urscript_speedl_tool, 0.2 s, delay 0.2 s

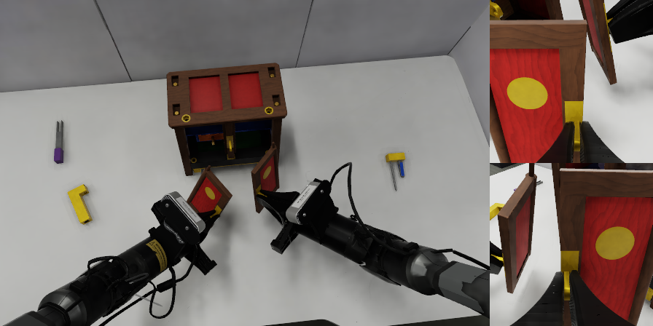R 40 630 186, -79 35 51, 58 12 81, 4. L -58 654 156, 58 58 57, 66 7 -75, 4. Camera 760, 0 93 37, 100 -1 0

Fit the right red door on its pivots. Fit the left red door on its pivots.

speedl(in_tool([0.004, 0.024, 0.024, 0.00, -0.02, 0.00]), a=5) # right
rq_move(255) # right
speedl(in_tool([0.044, -0.057, 0.015, -0.04, 0.22, -0.32]), a=5) # left
rq_move(255) # left
